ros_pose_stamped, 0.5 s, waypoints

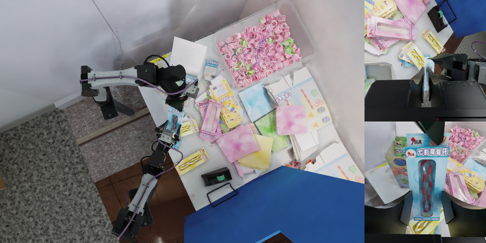R 323 50 197, 65 76 -9, 76 -64 10, 60. L 377 97 277, 35 -75 -56, -56 -65 51, 6. Camera 339 -25 1284, 2 6 -100, 94 -33 0
right_pose: {position: {x: 0.3233, y: 0.0496, z: 0.1965}, orientation: {x: -0.655, y: -0.343, z: -0.624, w: 0.252}}
right_gripper: {position: 0.0603}
left_pose: {position: {x: 0.3768, y: 0.0967, z: 0.2774}, orientation: {x: 0.860, y: -0.204, z: 0.292, w: 0.365}}
left_gripper: {position: 0.0064}

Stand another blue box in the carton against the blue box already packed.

right_pose: {position: {x: 0.3234, y: 0.0495, z: 0.1965}, orientation: {x: -0.655, y: -0.344, z: -0.624, w: 0.251}}
right_gripper: {position: 0.0499}
left_pose: {position: {x: 0.3756, y: 0.0961, z: 0.2769}, orientation: {x: 0.859, y: -0.206, z: 0.292, w: 0.366}}
left_gripper: {position: 0.0000}
